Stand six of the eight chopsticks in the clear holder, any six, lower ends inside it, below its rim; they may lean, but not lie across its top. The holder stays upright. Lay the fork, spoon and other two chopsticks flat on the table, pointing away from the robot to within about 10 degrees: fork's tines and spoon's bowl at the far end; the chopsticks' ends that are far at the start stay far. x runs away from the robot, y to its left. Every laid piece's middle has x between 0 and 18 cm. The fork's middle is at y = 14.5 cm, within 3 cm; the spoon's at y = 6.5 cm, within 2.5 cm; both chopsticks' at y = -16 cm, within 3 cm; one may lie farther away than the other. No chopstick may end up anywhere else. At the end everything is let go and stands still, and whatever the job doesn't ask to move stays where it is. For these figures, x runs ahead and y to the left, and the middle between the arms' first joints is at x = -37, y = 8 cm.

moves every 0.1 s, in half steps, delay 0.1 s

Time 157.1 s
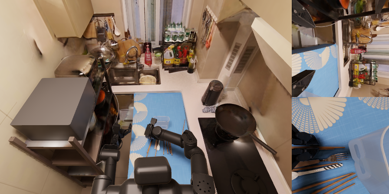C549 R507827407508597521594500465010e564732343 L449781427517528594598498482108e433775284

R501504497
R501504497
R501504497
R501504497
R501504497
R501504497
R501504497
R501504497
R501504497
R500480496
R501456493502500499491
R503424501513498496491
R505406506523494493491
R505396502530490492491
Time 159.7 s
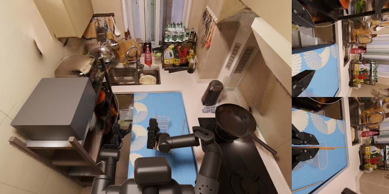C549 R514763414513546588599500485010e585714344 L449781427517528594598498482108e433775284

R511440557538494497491
R513448563536496496491
R513450567536496496491
R509458563534496497491
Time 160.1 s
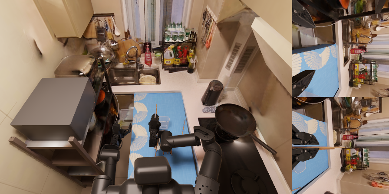C549 R516752426510521597599500490010e585714344 L449781427517528594598498482108e433775284

R505470551526496498491
R504482540519498497491
R504484531514498497491
R501486524513498498491e499524494
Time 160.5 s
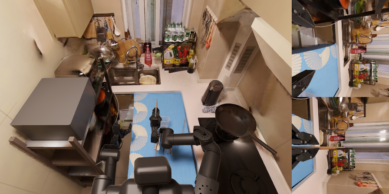C549 R517747435508505600600500492010e584716344 L449781427517528594598498482108e433775284

R502488521511498499491e499526494
R505492520507500501491
R506488517507500501491
R501486515509500500491
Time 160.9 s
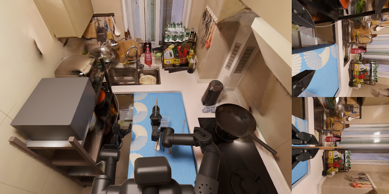C549 R517745439507498600600499493010e583719343 L449781427517528594598498482108e433775284

R498488514509500500491
R498490514507498501491
R498492510e502514495
R500494504e502512495
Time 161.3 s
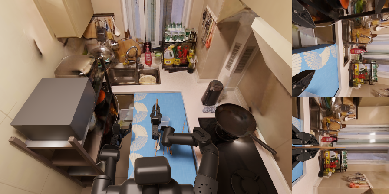C549 R517744441506495600600499494010e583720343 L449781427517528594598498482108e433775284

R504496503
R501494502
R501494502
R501494502
R501496502
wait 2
R500526500
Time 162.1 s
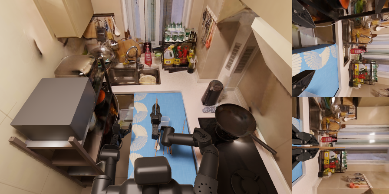C549 R517744441506495600600500494010e582722343 L449781427517528594598498482108e433775284

R500554500
R499582498
R498586496e478564482
R498562496e485552483
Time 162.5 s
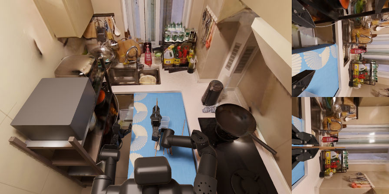C549 R517754442506493600600500494010e580728341 L449781427517528594598498482108e433775284

R500564496
R497568499
R496560497
R498558496
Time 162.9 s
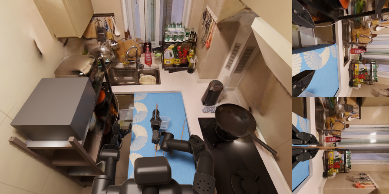C549 R517766441507494600600500493010e576737338 L449781427517528594598498482108e433775284

R496552497
R498556496e475544477
R496538496e484534481
R501534497
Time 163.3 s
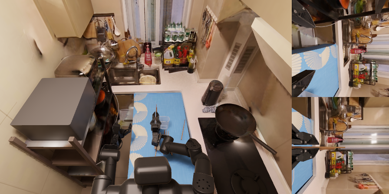C549 R517775441506494600600500494010e572743335 L449781427517528594598498482108e433775284

R499528498
R498526496
R496520497
R495516498
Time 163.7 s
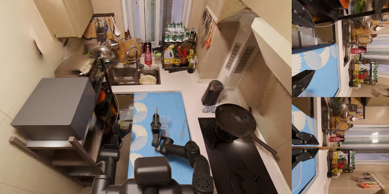C549 R517779441506494600600500494010e570746334 L449781427517528594598498482108e433775284

R496516497
R496518497
R497518499
R497514499
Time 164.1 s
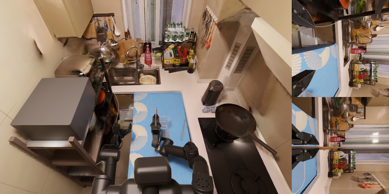C549 R517782441506494600600500494010e568747333 L449781427517528594598498482108e433775284

R496508497501500502514
R496502497501500502511
R496502497500500500509
hold
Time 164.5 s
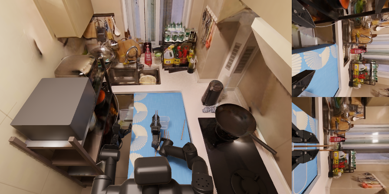C549 R517783441506494600600500494019e567748332 L449781427517528594598498482108e433775284

hold
hold
hold
hold
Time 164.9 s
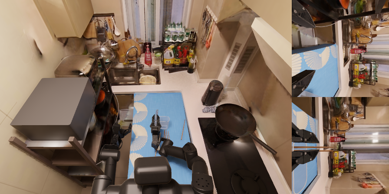C549 R517783441506494600600500494019e567748332 L449781427517528594598498482108e433775284

hold
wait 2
R497498472491500500500
R497494444482500500500
R496492433475498503500
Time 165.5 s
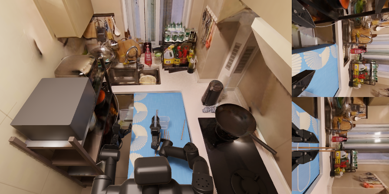C549 R516784435507501600600499493019e572746332 L449781427517528594598498482108e433775284

R498494432470500503500
R497494454481500503500e542490490
R497502463479500502500e530498488
R504524458466506503500
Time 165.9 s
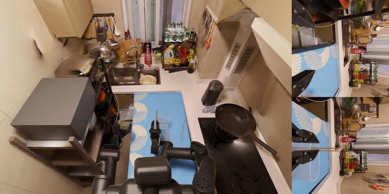C549 R516785424507519598600499493019e582742332 L449781427517528594598498482108e433775284

R500528460462506505500
R498526470465504506500
R502526472467506505500
R501528470466506503500
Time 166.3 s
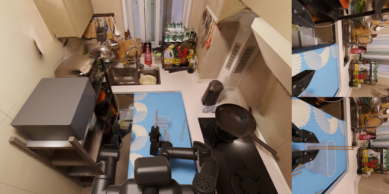C549 R515793415510545589599500489019e585741332 L449781427517528594598498482108e433775284

R498528465464506504500e504502496
R499526462465506506500e505504493
R500532455464506509500
R503534452465506506500
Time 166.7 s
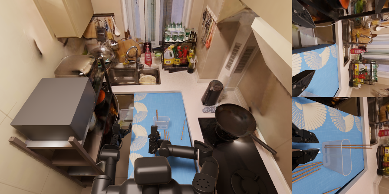C549 R514800406511567573599500485019e585741332 L449781427517528594598498482108e433775284

R502532450465506506500
R498534447463506507500
R499532445463506507500
R501532444465504506500
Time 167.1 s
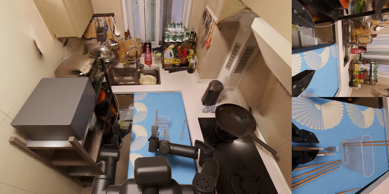C549 R514807394510585552598500482019e586741332 L449781427517528594598498482108e433775284

R500534442465504506500
R502534445465506506500
R502520468479504504500e504484509
R501514475484504504500e505480511
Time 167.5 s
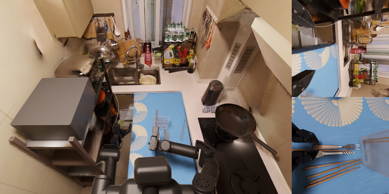C549 R513814383507595531598500479019e586741331 L449781427517528594598498482108e433775284

R502514472482502504500
R503516474482504504500
R504512480487504504500
R503510483488502504500e505480511
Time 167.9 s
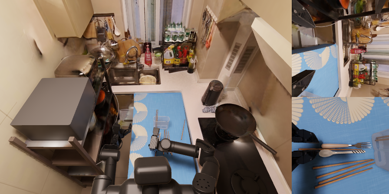C549 R513817377505598520598500478019e586738333 L449781427517528594598498482108e433775284

R502510486490502503500e504474516
R506504495494502501500
R504504496494502501500
R504506494494502501500
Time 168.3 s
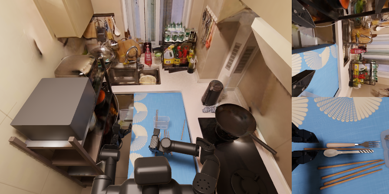C549 R513819374503599513597500477019e587736334 L449781427517528594598498482108e433775284

R501506493492502502500e501480511
R498504492495502503500e501474515
R504498504
R502496504
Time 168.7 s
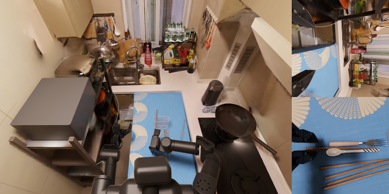C549 R513820372503600510597500477019e587734335 L449781427517528594598498482108e433775284

R502498504
R502498504
R502498504
R502498504
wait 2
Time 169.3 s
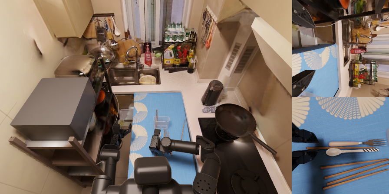C549 R513820372502599510597500476019e587733336 L449781427517528594598498482108e433775284

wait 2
R502512508
R503522514
R503526514
R501518506
R500516500e493490508
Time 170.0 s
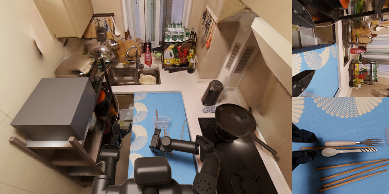C549 R514824375502600510597500476019e586733336 L449781427517528594598498482108e433775284

R499516498e492488511
R501514502
R499514503
R498516501
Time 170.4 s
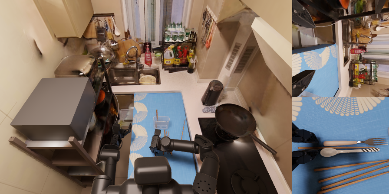C549 R514826375502599510597500476019e585732337 L449781427517528594598498482108e433775284

R497510499500498500480
R498506496497498499480
R499502494498498501486
R500502496500500500495
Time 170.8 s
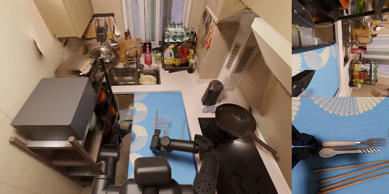C549 R514827376502600510597500476005e584732337 L449781427517528594598498482108e433775284

R500502496500500500495
R501504497499500498495
R500502496
R500498496
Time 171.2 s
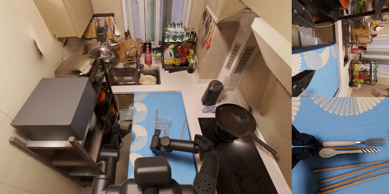C549 R514827375503599510597500476005e584732337 L449781427517528594598498482108e433775284

R498498496
hold
hold
hold
R501476497
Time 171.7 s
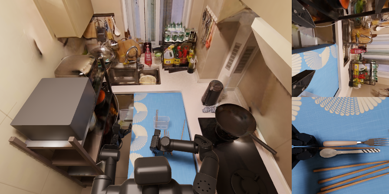C549 R514827375503600510597500476005e585732337 L449781427517528594598498482108e433775284

R501452497
R529454505501496502495
R558468509503492501495
R564482508502494499495
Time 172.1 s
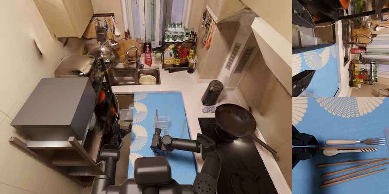C549 R519820374502600509598500479005e590728336 L449781427517528594598498482108e433775284

R562490507502492499495
R568496506500490500495
R580496507500490500495
R553496507
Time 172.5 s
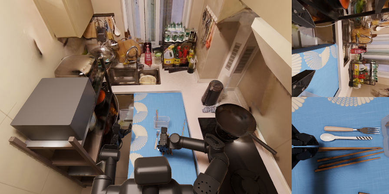C549 R532818375501600509599500487005e599724332 L449781427517528594598498482108e433775284

R553498507502496499495
R561498506502492499495
R580496509502492499495
R553496507
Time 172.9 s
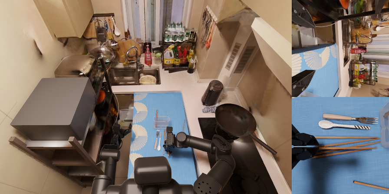C549 R543818376500600509600500492005e606720328 L449781427517528594598498482108e433775284

R555498506502496499495
R557500503500492500495
R566500507499494498495
R548500507502496499495
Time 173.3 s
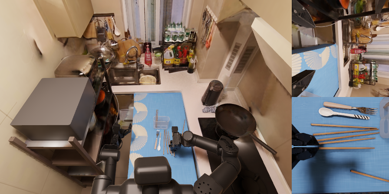C549 R554818376500600509600500496005e611718324 L449781427517528594598498482108e433775284

R531512505
R519522502500498500495
R513526498
R510522497
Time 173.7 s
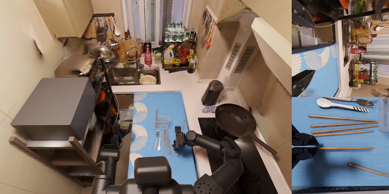C549 R559821377500599510600500497005e612717323 L449781427517528594598498482108e433775284

R507518496
R504518498
R501518497
R498518496
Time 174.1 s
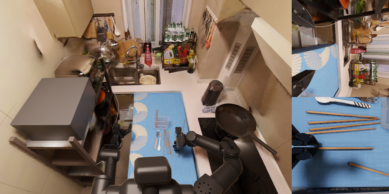C549 R559824377500599510600500498005e612718323 L449781427517528594598498482108e433775284

R499516498
R499512498500498500514
R501506497500498500512
R501504497499500498509
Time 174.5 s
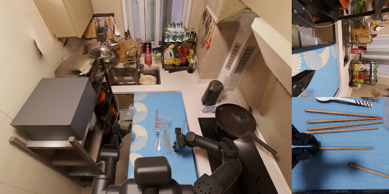C549 R559825377500599510600500498013e611719323 L449781427517528594598498482108e433775284

hold
hold
hold
hold
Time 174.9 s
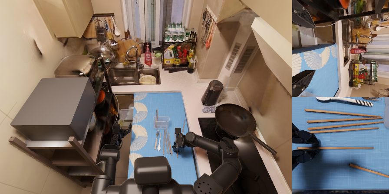C549 R559826377501600510600500498015e611719324 L449781427517528594598498482108e433775284

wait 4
R498478501500500500534
R496456502500498500534
R472458512503498501526
R454474516505498502510
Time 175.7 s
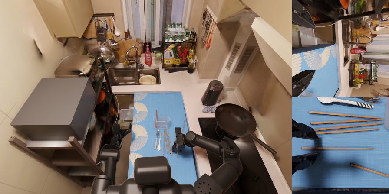C549 R558821377501600510600499498047e611718324 L449781427517528594598498482108e433775284

R447488511
R463492507
R470494508
R474496506
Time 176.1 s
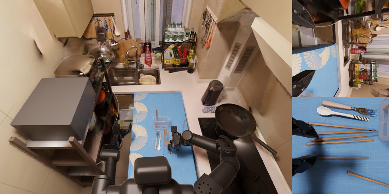C549 R550819378500599511600500499049e608718327 L449781427517528594598498482108e433775284

R476498505
R482500504
R484500504502498499500
R484498504
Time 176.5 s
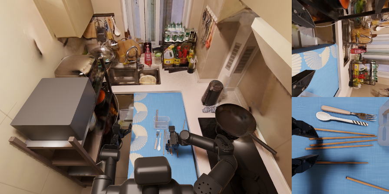C549 R546820379501599511600499500049e606719329 L449781427517528594598498482108e433775284

R482498504
R484498504e494512501
R490498503e496512497
R496500502
